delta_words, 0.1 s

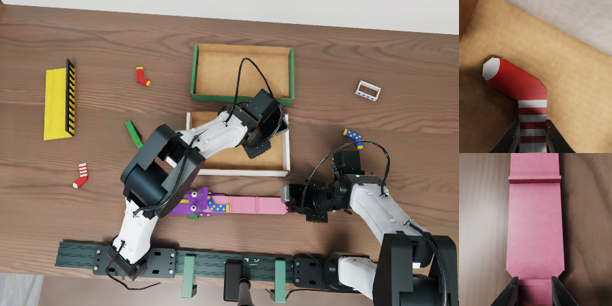R 172 890 147, -62 78 1, 3 1 100, 22. L 91 907 328, 30 94 14, 44 -1 -90, 18. Camera 925, 1 95 31, 100 -1 0

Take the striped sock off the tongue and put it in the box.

R right 0 close 22 L left 5 down 2 away 5 ccw 1 close 18
